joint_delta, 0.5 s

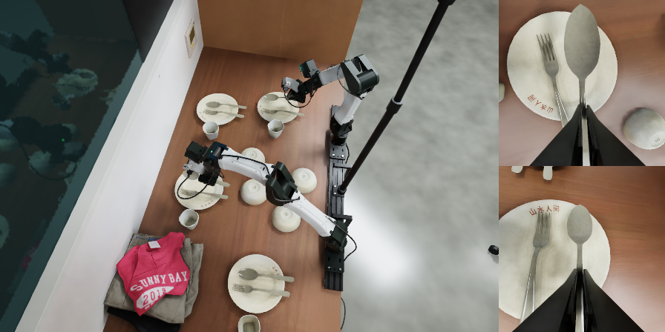R joints -52 83 33 -8 -23 -47, 248 -449 55, 61 -12 -78, -1 -99 15, 11. L joints -19 149 144 -73 3 -10, 520 70 84, 20 -14 -97, -15 -98 11, 10. Camera 255 695 1252, 8 -52 -85, -99 -16 0

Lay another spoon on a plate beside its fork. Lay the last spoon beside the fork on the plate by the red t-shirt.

R497521470529478482489 L487529461551482395490
